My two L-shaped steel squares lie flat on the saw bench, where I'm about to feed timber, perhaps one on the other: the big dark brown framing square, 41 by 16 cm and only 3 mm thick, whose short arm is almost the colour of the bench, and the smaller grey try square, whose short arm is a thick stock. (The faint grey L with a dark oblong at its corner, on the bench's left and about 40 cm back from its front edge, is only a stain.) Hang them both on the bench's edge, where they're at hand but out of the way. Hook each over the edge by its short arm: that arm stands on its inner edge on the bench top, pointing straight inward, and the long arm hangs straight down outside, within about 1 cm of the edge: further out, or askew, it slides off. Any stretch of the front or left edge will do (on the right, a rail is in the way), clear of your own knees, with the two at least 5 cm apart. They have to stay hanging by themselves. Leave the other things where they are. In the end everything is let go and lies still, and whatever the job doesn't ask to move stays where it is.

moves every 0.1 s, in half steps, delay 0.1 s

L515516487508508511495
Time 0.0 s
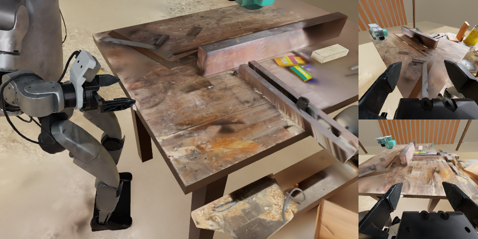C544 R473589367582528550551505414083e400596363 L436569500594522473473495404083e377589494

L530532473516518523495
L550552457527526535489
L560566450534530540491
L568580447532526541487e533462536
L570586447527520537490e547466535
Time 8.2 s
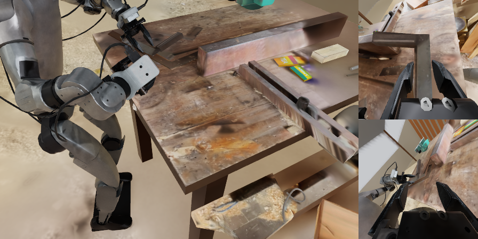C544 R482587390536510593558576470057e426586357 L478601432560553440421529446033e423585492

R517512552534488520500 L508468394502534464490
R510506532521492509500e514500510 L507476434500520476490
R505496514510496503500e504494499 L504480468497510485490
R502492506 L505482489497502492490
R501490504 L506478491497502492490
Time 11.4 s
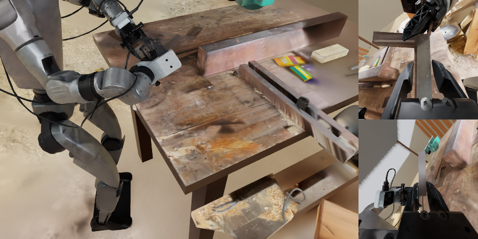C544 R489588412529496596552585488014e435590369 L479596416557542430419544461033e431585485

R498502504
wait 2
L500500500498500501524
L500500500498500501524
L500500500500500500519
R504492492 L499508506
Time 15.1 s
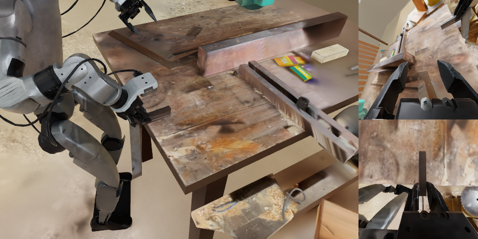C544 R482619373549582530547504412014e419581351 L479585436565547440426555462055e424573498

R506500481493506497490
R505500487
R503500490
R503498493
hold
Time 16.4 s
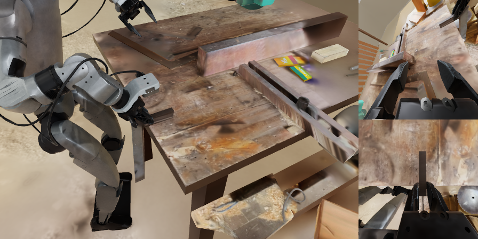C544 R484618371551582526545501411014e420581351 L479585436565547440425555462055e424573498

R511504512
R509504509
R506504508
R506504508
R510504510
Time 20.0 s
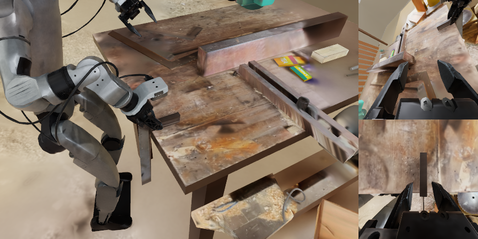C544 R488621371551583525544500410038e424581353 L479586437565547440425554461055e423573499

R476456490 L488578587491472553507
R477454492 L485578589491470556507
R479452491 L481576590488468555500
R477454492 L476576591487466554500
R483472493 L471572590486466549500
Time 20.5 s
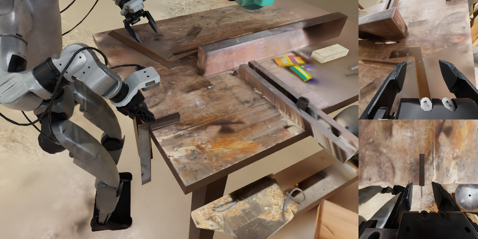C544 R484612369551583524544500410038e422578350 L476604456555568451422521442062e415574503

R490488497 L471564583487466547500
Re498486494 L482536547490480527500
Re498488494 L491514519494490512500e494510499
L494504502e498510497
R498504501
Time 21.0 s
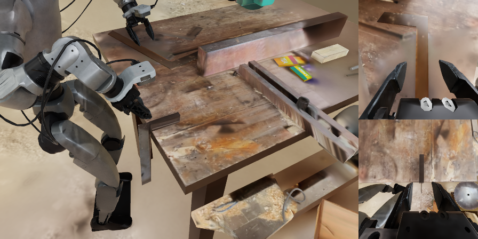C544 R482609368551582525544500410038e420575348 L472614469546577455431499428062e410573504

hold
hold
hold
hold
hold
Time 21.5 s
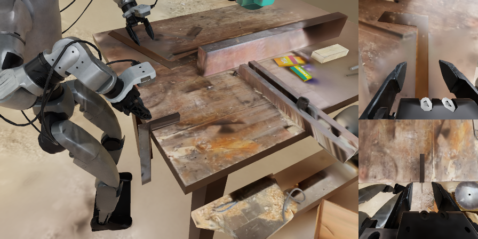C544 R482609368550583525544501410038e420576348 L472614469546577455431499427062e410574504

hold
L500504500
L500508500
L500510500
L500510500
L501510502
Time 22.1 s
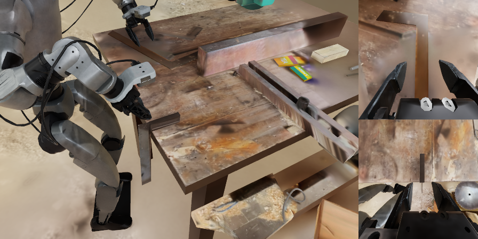C544 R482609368550583525544501410038e420575348 L472615469546577455431499428062e410575504

L501510502
L501510502
L500512500
L501512502
L501510502
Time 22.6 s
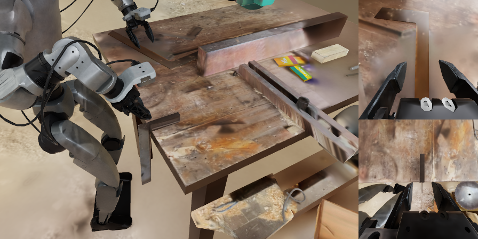C544 R482609368550583525544501410038e420575348 L472617469546577455431499428062e410576504

L501510502
L500510500
L498512501
L498512501
L500510500
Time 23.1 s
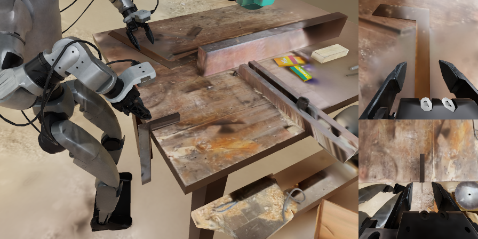C544 R482609368550583525544501410038e420575348 L472619469546577455431499428062e409576503

L500508500
L501510502
L501512502
L500510500
L498510501
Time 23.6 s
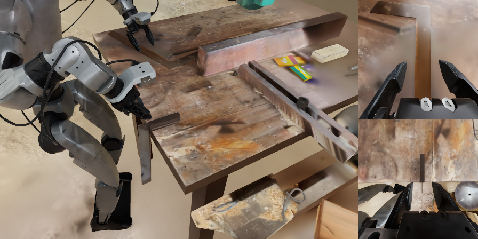C544 R482609368550583525544501410038e420575348 L472620469546577455431499428062e409577503

L500512500
L500510500
L500510500
L498510501
L500512500
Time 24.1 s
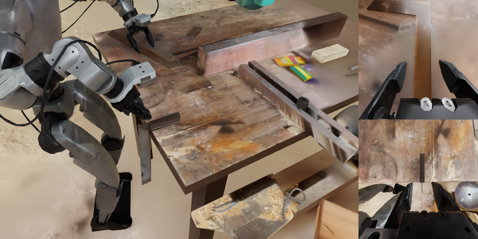C544 R482609368550583525544501410038e420575348 L472622469546577455431499428062e409578503

L500512500
L501512502
L498512501
L498512501
L497516502
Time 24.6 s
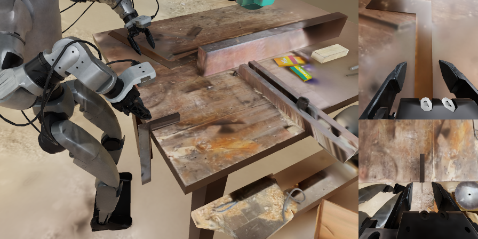C544 R482609368550583525544501410038e420575348 L472623469546576455431499428062e409579503

L500500500500500500500
L500500500
hold
hold
L498502501500500500460
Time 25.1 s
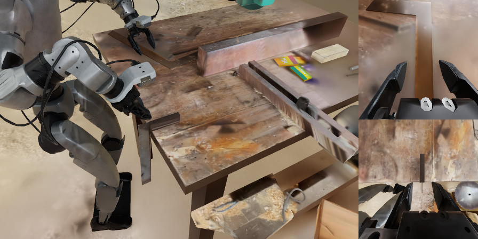C544 R482609368550583525544501410038e420575348 L473623469547576454430500428062e409579502

L498502501500500500460
L498502501500500500460
L500502503500500500465
L500502503500500500465
L500502503500498500465
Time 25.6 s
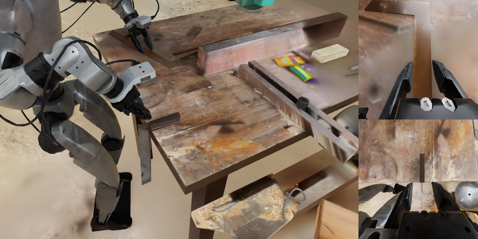C544 R482609368550583525544501410038e420575348 L472623468547576454430499428035e409579502

hold
hold
hold
hold
R499498508508498501500 L500488500
R496496515517494503500 L500476500
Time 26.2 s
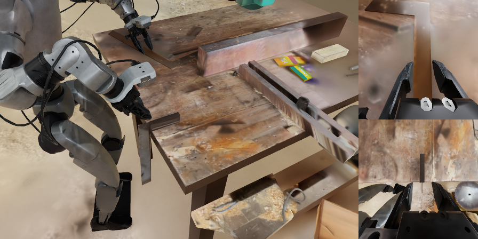C544 R482609368550583525544501410038e420575348 L472623469547575454431500428035e408579503

R493492525528490505500 L500460500
R493488527532488504500 L505444494
R489482540545486505500 L513416481494510482490
R487478551555486508500 L519398472494516467490
R484472560561488510505 L518396460495522462490
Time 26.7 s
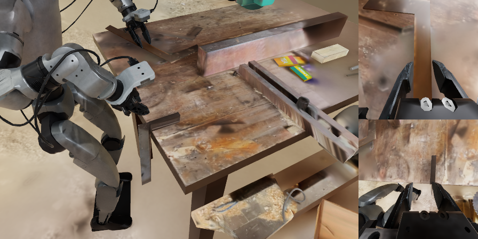C544 R480608374543576548550524417038e419575348 L471616470547577456431501427036e408575504

R482470567565490515505 L517402448494526460490
R481466570568494516505 L510422431494528465490
R481464570567496518500 L506438422497530468490
R481462566567496518500 L499458412497534472490
R481460560566496519500e500524514 L492474410497536475490e526528484
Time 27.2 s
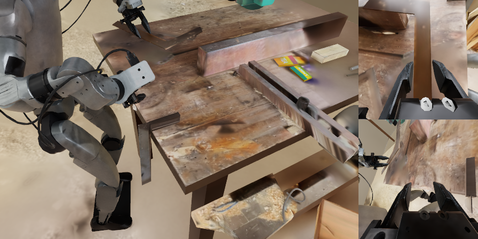C544 R476602389533549581548565441044e420580351 L472602459553565446421515440035e409573504

R481462553566496519500e499520513 L489482412498534477490e524530483
R482462550567494521500 L488478415498532477490
R484468543561492520500 L488478428499528478490
R486470535554492518500 L489478437499526478490
R489478523534494510500 L494478457498518484490
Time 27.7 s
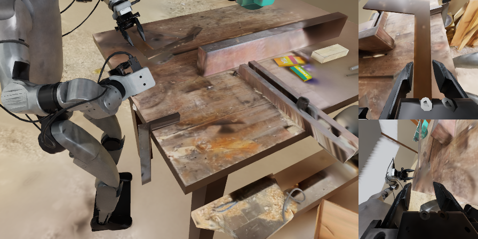C544 R472595399526512596537590478044e420585354 L469601442547559435412523458035e413578501

R493486515518496504500 L500478473496512488490
R496490508508496501500 L504480485496506491490
R496492508506496501500 L503480488496506491490
R496494508506496501500 L503480488496506491490
R496494508 L503480488496506491490
